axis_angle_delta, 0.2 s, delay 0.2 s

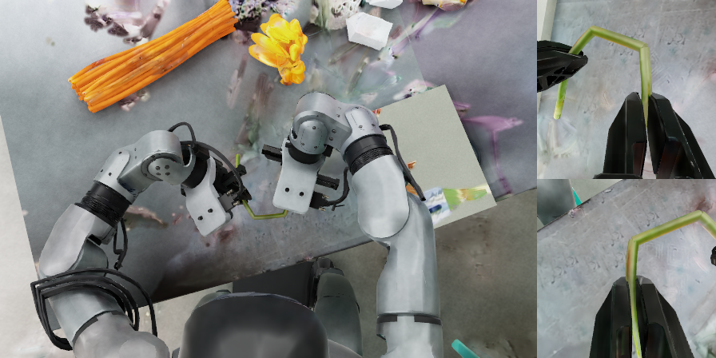R 233 -26 70, -53 15 -84, 26 97 1, 3. L 227 48 66, -26 -62 -74, -48 74 -46, 4. Camera 151 1 871, 13 1 -99, 4 -100 -1

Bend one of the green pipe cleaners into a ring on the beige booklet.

right position: 0.0 -0.1 0.0; rotation: -1.00 -0.02 0.06 0.5; gripper: 1.8
left position: 0.0 0.1 0.0; gripper: 0.0
